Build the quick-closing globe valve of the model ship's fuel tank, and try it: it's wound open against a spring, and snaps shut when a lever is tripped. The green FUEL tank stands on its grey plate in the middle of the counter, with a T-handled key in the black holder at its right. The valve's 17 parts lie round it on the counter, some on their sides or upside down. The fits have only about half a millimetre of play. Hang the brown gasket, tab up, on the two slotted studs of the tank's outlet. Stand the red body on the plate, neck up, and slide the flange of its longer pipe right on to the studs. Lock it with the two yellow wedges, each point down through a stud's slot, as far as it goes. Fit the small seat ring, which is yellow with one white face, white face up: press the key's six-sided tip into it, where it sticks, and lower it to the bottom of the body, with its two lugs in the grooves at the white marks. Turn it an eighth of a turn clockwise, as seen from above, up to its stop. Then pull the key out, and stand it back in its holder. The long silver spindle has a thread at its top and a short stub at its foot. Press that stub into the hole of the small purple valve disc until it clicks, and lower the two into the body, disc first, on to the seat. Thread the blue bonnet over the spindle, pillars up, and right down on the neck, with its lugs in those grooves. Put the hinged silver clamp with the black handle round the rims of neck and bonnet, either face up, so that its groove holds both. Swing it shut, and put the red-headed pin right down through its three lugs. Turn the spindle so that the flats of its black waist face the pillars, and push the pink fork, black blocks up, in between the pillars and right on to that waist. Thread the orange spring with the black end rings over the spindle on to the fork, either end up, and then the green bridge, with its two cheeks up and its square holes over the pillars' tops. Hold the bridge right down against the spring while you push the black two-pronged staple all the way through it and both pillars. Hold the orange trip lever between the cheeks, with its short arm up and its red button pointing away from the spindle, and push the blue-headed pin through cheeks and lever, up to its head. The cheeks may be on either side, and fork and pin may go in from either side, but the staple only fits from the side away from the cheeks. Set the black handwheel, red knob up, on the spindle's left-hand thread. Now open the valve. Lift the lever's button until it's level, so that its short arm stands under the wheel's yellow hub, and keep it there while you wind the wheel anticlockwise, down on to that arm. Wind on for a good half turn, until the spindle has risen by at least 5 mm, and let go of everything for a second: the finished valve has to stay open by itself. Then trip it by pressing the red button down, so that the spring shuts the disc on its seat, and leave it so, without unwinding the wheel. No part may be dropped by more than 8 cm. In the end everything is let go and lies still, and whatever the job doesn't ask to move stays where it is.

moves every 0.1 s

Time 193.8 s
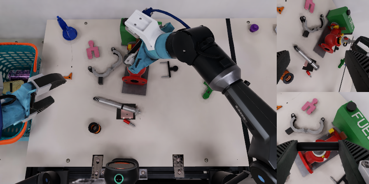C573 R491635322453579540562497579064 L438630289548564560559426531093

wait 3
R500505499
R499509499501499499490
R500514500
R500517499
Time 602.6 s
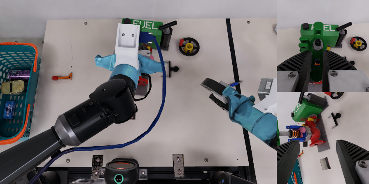C573 R542630289456559568557577471059 L492624318513562577599498486018

L500504500
L500503500
hold
hold
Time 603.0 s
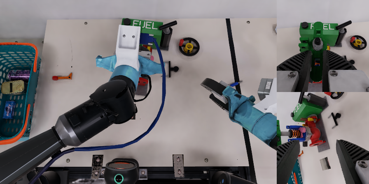C573 R542630289456559568557577471059 L492625317513562577599498485018

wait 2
L500504500
L500508501
L499510501
L500508500
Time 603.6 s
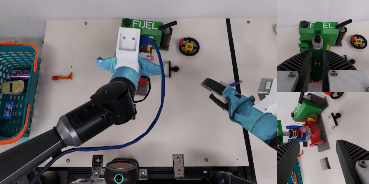C573 R542630289456559568557577471059 L492627317514562577599498484018

L500508500
L500508501
L500509501499500501490
L500510500
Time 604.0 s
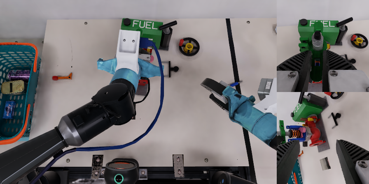C573 R542630289456559568557577471059 L492629317514562577599498484018

L499508500
L499506500
L500504500
L500503500
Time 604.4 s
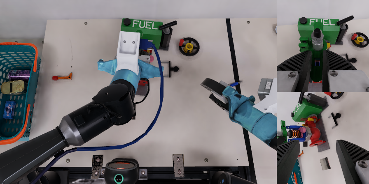C573 R542630289456559568557577471059 L492631317514562577599498484018

L499502500
L499502501
L500502500
hold
hold
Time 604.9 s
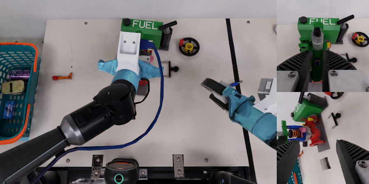C573 R542630289456559568557577471059 L492631317513563577599498484018

hold
hold
L499499501
L499498501
L499498501
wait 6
L501500500
L501502499501500500490
L501503499
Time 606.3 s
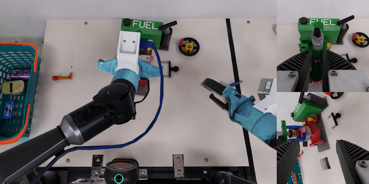C573 R542630289456559568557577471059 L492631318513562577599498485018

L501505499
L500507499
L500508499
L500510499
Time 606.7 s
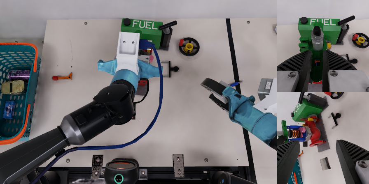C573 R542630289456559568557577471059 L492632318513562577599498485018

L500511499
L500510499
L500509499
L500508499
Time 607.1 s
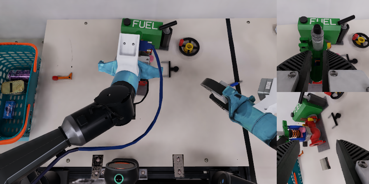C573 R542630289456559568557577471059 L492632318513561578599497485018

L500508499
L501508499
L501508499
L500507499
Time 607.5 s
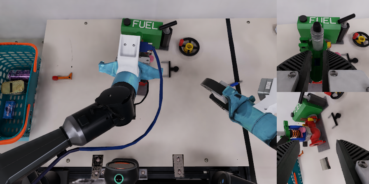C573 R542630289456559568557577471059 L492634318513562578599498484018

L500504499
hold
hold
hold
L499500500499500500524
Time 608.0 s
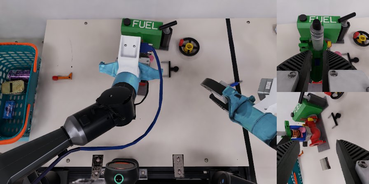C573 R542630289456559568557577471059 L492634318513562578599499484020

L499500500499500500524
L500500500500500500520
hold
hold
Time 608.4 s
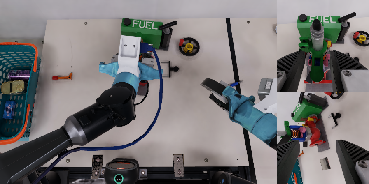C573 R542630289456559568557577471059 L492634318513562578599499484041

hold
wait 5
R500502502501497493494 L499494492500500500490
R500503504501494486494 L498489485500500500490
R501504507503492480500 L496484479499500500493
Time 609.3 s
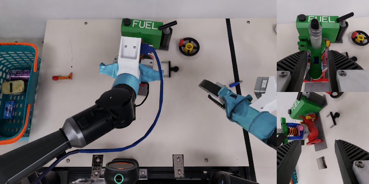C573 R541632289458562566564572474054 L493633316514562577599498483032

R504503510504492477500 L494481476499501500500
R505503511506493477500 L494479479497505501500
R505502511507493477500 L495478482495510501500
R505502512509493478500 L498474486495515501500
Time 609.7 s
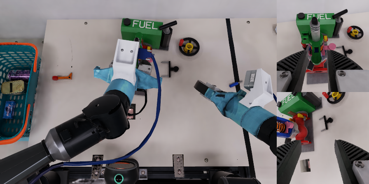C573 R541634291467568566582554485054 L491627309519565573597498477031

R505502513510493478500 L503467491497519499500
R504502513512493479500 L506459496501521497500
R504503513512493480500 L509454497504522496500
R504507512512493480500 L506457500506520497500
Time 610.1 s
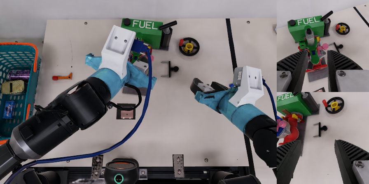C573 R541636295476567570594535498054 L492617307535566566590497456031

R503508512512492480500 L503461502507519499500
R503508512513491480500 L499471507506517502500
R503508512514491481500 L496479509505517504500
R499510512514488483500 L494491511502516506500
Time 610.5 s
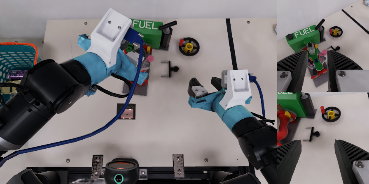C573 R542640298483562577599513511053 L491609310545564562580502440031

R494511511513486484500 L493503512499516509500
R492512512512484485500 L492517512495518511500
R492512512512484485500 L492526512492519512500
R501512516513487483500 L493529509491521510500
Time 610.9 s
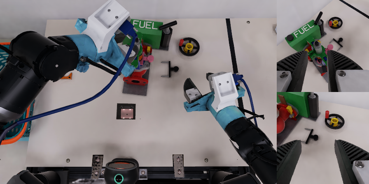C573 R540645302479555580596495529053 L487614315548573549567507426031

R509512518515490480500 L494528507491523508500
R509514519514490482500 L495522506493525504500
R508516520512490485500 L496517505495526500500
R504518518508487491500 L498509504498525496500
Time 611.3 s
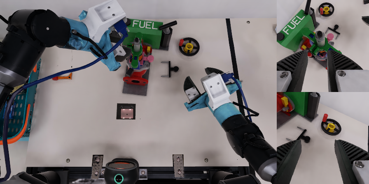C573 R542651308478550584589474539053 L484623319554579530545503411031

R499519516506484495500 L499504504499525494500
R496520514502482501500 L501500502500517495500
R494520513500481505500 L503497499500510497500
R494518513497481510500 L503497497500504498500
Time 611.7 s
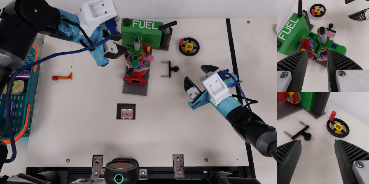C573 R542660312462549578580474555053 L483624321561576521531501405031

R494516514497479512500 L504496496499502498500
R495515513496479513500 L503497496
R496513510497480512500 L503497496
R497508505498485509500 L503497497
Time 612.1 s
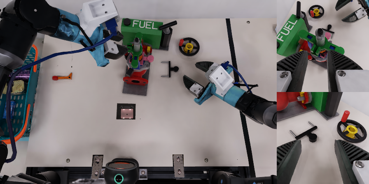C573 R541666316440547565569488572053 L483624320562576519530500405031

R498505504499487508500 L502498498
R498504504499488507500
R499504504499488506500
R500504503499490505500
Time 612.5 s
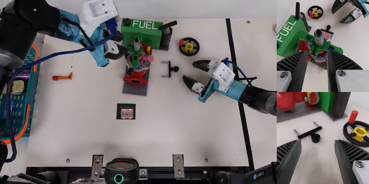C573 R540669318429543556559494580053 L484623320563576519529500404031

R500504502499490504500
R501504503499490504500
R501504503499489504500
R501502502500491503500
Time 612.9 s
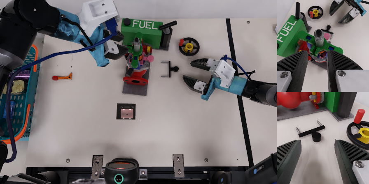C573 R540672319421541547550497587053 L484623320563576519529500404031

R501499500500495502500
R502498499
R502497500
R503497501
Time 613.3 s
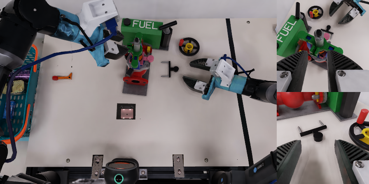C573 R539672319420540544547498588053 L484623320563576519529500404031

R503497501
R502498500
hold
hold
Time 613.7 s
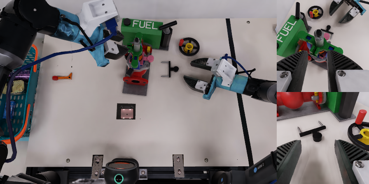C573 R540671319419539544547498588053 L484623320563576519529500404031

hold
R492503503501502501482
R485506506501504502482
R486506505500504501491
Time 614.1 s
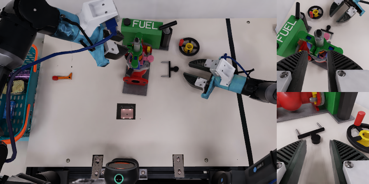C573 R538671320420538546549498587037 L484623320563576519529500404031

R485508504500504501500
R486510503500504501500
R489510502499504500500
R490509502499503500500
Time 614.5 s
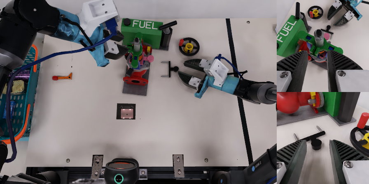C573 R534673322421536549552498585036 L484623320563576519529500404031

R490509502
R493508501
R493508501
R493508502
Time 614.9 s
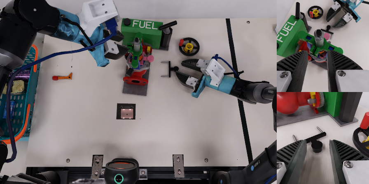C573 R532674323421536550553499585036 L484623320563576519529500404031

R493507502
R493507503
R493506505
R493506505
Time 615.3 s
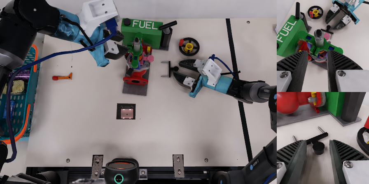C573 R530675323421536549553500585036 L484623320563576519529500404031

R496504504
R498503503
R499503502
R499503502
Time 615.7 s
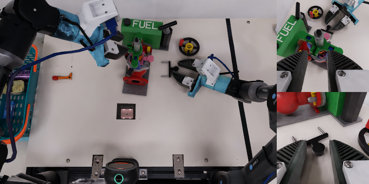C573 R530676323421536549553500585036 L484623320563576519529500404031

R499503502
R499502502
hold
hold
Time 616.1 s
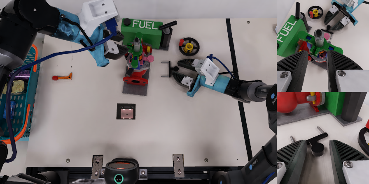C573 R529676324421537550553499585036 L484623320563576519529500404031

hold
R500500500500501500464
R500500500500501500464
R500500499500500500479
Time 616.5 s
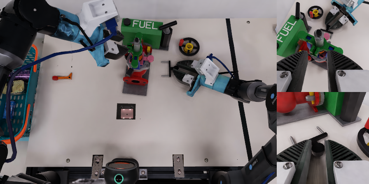C573 R529676324422537551554498584020 L484623320563576519529500404031

R500500499500500500481
R500500498500500500481
R499500498500500500481
hold
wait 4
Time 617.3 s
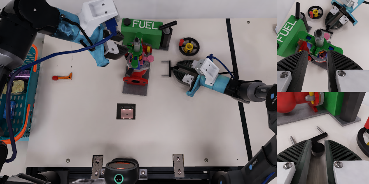C573 R530676324422537551554498584020 L484623320563576519529500404031

hold
R503493498
R506485497
R509475497
R512466498
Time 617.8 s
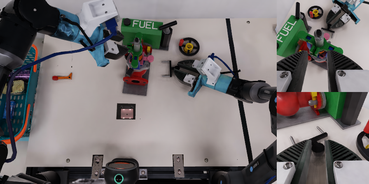C573 R530672323422537550553498585020 L484623320563576519529500404031

R506454497501502500490
R499445495
R489438492502503500490
R483434490502504501490
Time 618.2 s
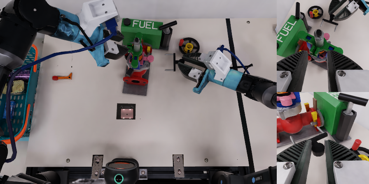C573 R530654322424536553556495583020 L484623320563576519529500404031

R477435489500505503490
R475435490498506505490
R476453495497506505490
R479471498497505505490
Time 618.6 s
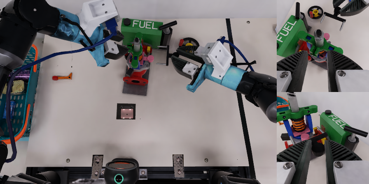C573 R522637318425534556559498581020 L484623320563576519529500404031

R483483502498504503490
R488487504499504503490
R491492505499504503490
R493495506500503502490
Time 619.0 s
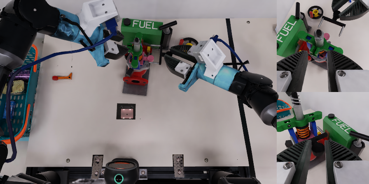C573 R516634318425534557561501579020 L484623320563576519529500404031

R494498505
R495500505
R495502505
R495503505
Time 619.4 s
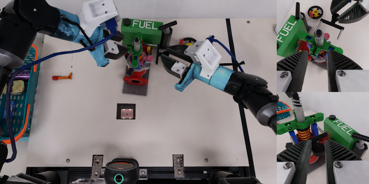C573 R514635318426533558562501579020 L484623320563576519529500404031

R497503505
R499501505
R501500505
R501500504
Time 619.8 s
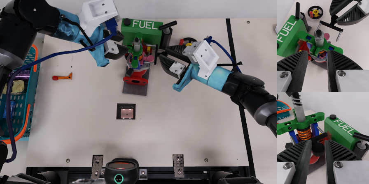C573 R513635318426533558562501579020 L484623320563576519529500404031

R501500504
R501499504
R501499504
R501498503
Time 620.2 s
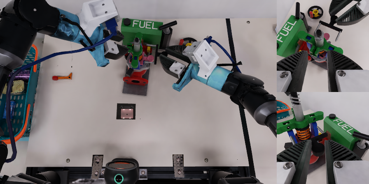C573 R513636319426534558562502578020 L484623320563576519529500404031

R501498503
R500497502
R500497502
R500497502
R500498501
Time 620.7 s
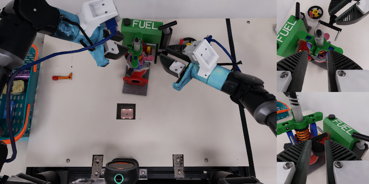C573 R513636319426533559562501578020 L484623320563576519529500404031

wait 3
L505502501
L510504503
L515506504
L517507505
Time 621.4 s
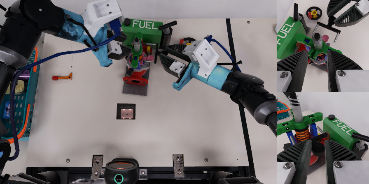C573 R513636319426533559562501578020 L486624320563576518528499404031

L517507507
L515508508
L510506507
L508506506501499500500
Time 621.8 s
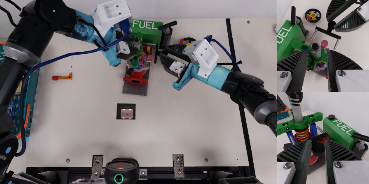C573 R513636319426533559562501578020 L491627321564575517528498404031

L508505506
L508505506
L508505505
L508505505
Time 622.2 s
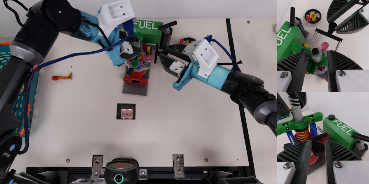C573 R513636319426533559562501578020 L493628322564575517528499404031

L508505505
L508505505
L506503505
L504502504
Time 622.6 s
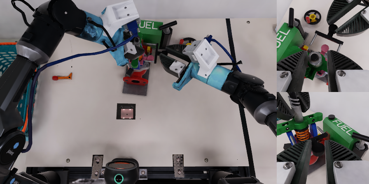C573 R513636319426533559562501578020 L495629322564575517528498404031

L502501504
L501501503
L501501503
L500501503
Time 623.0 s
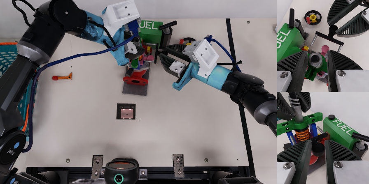C573 R513636319426533559562501578020 L496629323564575518528499404031

L500501502
hold
hold
hold
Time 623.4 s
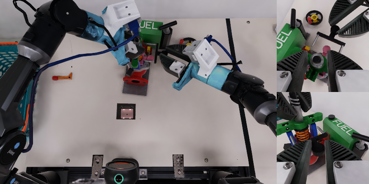C573 R513636319426533559563501578020 L496629323563575519529500404031

hold
L500503500
L500506500
L500509500
L500510500
L499510500
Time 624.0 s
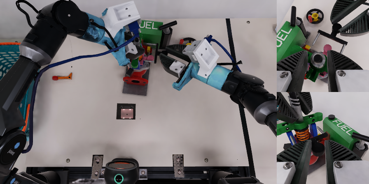C573 R513636319426533559563501578020 L495632324563575519530500405031

L499509500
L499510499
L498510498
L498508498
